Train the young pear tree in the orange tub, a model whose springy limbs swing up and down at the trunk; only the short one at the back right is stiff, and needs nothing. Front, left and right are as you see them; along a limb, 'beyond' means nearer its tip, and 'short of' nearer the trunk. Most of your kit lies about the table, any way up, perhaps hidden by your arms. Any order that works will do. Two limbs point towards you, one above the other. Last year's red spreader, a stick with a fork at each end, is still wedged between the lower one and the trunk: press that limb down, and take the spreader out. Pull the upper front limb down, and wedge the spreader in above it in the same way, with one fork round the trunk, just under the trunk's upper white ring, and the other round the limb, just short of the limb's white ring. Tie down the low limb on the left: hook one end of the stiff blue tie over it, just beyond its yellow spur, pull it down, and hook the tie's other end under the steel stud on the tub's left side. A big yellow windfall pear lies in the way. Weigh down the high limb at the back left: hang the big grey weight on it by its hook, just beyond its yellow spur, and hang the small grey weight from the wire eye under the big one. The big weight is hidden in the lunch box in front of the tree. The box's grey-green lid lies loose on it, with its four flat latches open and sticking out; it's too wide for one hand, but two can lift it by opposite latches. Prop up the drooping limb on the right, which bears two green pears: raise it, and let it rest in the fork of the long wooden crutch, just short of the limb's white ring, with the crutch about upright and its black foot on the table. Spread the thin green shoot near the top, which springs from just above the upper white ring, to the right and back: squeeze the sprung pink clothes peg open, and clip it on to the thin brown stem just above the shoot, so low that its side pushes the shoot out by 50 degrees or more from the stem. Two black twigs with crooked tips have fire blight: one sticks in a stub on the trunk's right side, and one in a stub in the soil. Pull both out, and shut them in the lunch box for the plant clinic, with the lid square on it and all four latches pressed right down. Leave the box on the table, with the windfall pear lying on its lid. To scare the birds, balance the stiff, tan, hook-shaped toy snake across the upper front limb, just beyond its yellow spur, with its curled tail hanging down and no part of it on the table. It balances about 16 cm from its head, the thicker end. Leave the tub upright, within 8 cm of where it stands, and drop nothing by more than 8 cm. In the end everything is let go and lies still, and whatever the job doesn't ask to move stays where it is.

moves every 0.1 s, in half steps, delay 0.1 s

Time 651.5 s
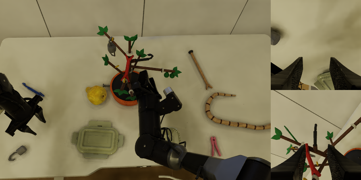C560 R514659354496508600551586495035 L424702327526595486545501589043

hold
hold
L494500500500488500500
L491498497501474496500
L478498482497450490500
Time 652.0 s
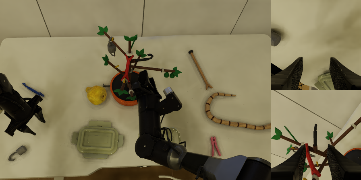C560 R514659354496508600551586495035 L423702327526596486543501590043

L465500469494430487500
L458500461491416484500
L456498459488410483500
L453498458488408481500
